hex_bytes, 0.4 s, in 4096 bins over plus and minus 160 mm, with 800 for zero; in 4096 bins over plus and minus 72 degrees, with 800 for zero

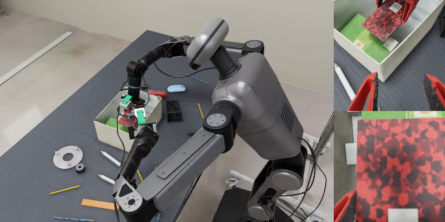R -169 992 1029, -14 95 -27, -89 0 46, 80. L -109 881 816, -18 62 77, 97 0 23, 37. Camera 1127, 0 69 72, 100 0 0

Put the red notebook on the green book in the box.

8BC7A68D88147F27D68F98008008008008008009A5
